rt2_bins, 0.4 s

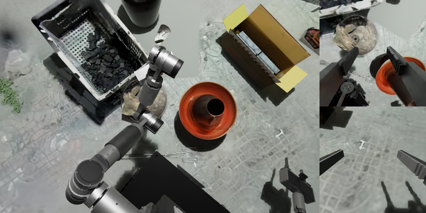R 646 -388 195, 72 1 -69, 0 -100 -1, 92. L 514 466 391, 5 4 -100, 93 -37 3, 51. Base. Camera 338 304 1238, 9 7 -99, 63 -77 0

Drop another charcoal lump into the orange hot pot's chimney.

0 128 128 128 128 128 128 0 106 215 127 125 129 161 114 128 128 128
